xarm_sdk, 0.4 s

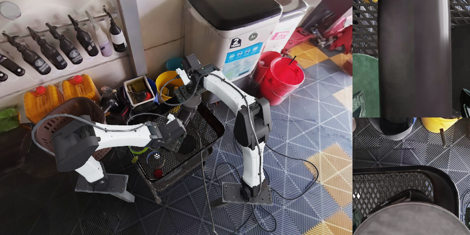R 408 -31 122, 28 21 -94, 60 -80 0, 98. L 211 35 44, 40 -18 -90, -42 -91 -1, 86. Camera -123 1 861, 48 1 -88, 7 -100 2
right.set_servo_cartesian([408.4, -31.4, 122.0, -179.9, -20.5, 36.5])
right.set_gripper_position(850)
left.set_servo_cartesian([210.8, 34.9, 43.5, -179.6, -25.9, -25.0])
left.set_gripper_position(744)

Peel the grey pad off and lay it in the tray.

right.set_servo_cartesian([403.3, -36.4, 134.3, -180.0, -21.1, 36.1])
left.set_servo_cartesian([210.7, 34.9, 43.5, -179.8, -25.9, -25.0])
left.set_gripper_position(737)
